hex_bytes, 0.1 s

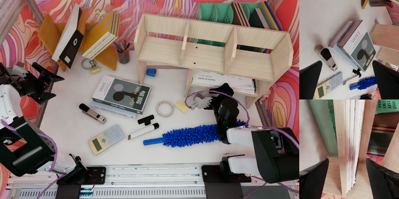R 337 720 468, 4 22 98, 3 -98 21, 69. L -406 638 440, 26 64 72, 60 -69 40, 93. Camera 849, -1 86 50, 100 1 0

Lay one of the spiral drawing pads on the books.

7D57F88A381C7F38073F5800800800800800800000
